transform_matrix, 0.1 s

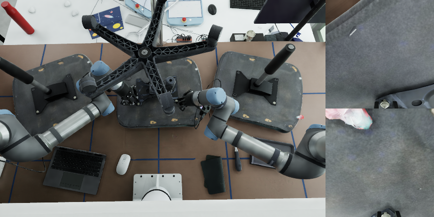R 520 -127 90, 25 47 -85, -86 51 4, 22. L 525 121 79, -24 -48 -85, 86 -51 4, 23. Camera 124 -29 1131, 32 0 -95, -2 -100 0
right matrix: -0.452 -0.857 0.246 0.520 -0.717 0.513 0.471 -0.127 -0.530 0.037 -0.847 0.090; gripper: 0.022
left matrix: 0.450 0.859 -0.242 0.525 0.717 -0.510 -0.475 0.121 -0.532 0.041 -0.846 0.079; gripper: 0.023

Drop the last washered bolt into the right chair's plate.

right matrix: -0.453 -0.857 0.247 0.519 -0.716 0.515 0.472 -0.132 -0.531 0.037 -0.846 0.104; gripper: 0.027
left matrix: 0.449 0.859 -0.244 0.526 0.717 -0.510 -0.475 0.126 -0.533 0.039 -0.845 0.090; gripper: 0.028
